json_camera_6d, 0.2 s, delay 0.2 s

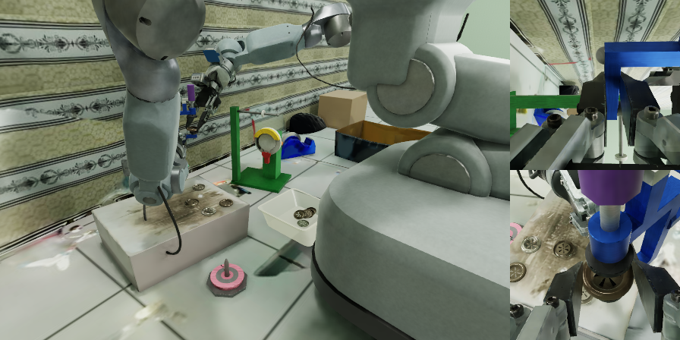R -180 -128 880, -32 86 -39, -91 -17 38, 36. L -207 -98 885, -1 -40 92, 1 -92 -40, 10. Camera 518, 0 -92 -40
{"right": {"position": [-0.180, -0.128, 0.880], "rotation": [-0.267, -0.477, -0.837, -0.908, -0.166, 0.384], "gripper": 0.036}, "left": {"position": [-0.207, -0.098, 0.885], "rotation": [-1.000, -0.003, -0.008, 0.006, -0.917, -0.399], "gripper": 0.010}}

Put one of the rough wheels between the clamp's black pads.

{"right": {"position": [-0.179, -0.126, 0.884], "rotation": [-0.269, -0.469, -0.841, -0.908, -0.168, 0.384], "gripper": 0.025}, "left": {"position": [-0.207, -0.098, 0.885], "rotation": [-1.000, -0.003, -0.008, 0.006, -0.917, -0.399], "gripper": 0.000}}
